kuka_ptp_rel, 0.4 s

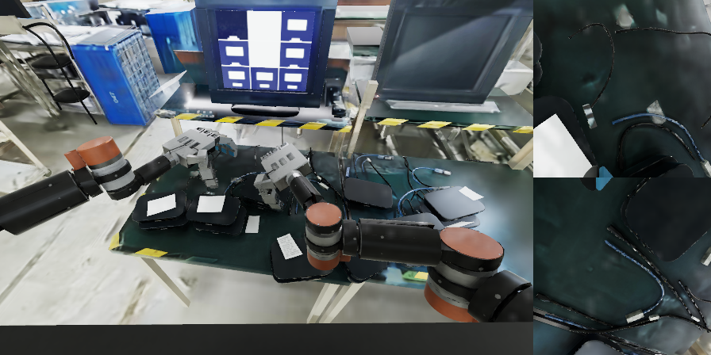R joints 155 -109 -5 57 -10 -60 -110, 587 -46 121, -4 -35 -94, -98 22 -4, 124, tips -101 -39 148, -154 -187 135, -123 -203 134, -96 -222 131. L joints -154 -71 -17 70 9 -15 108, 672 177 123, 0 0 -100, 100 -4 0, 122, tips -104 42 146, -145 187 137, -114 201 137, -83 215 136. Torso joints 515. Base. Head 0 47. Camera 129 -1 679, 68 1 -73, 0 -100 -1

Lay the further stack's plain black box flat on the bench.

R: GRIP(126.6)
L: GRIP(125.1)
SET_base({forward 12.2, left 14.8, turn_left 0.00})
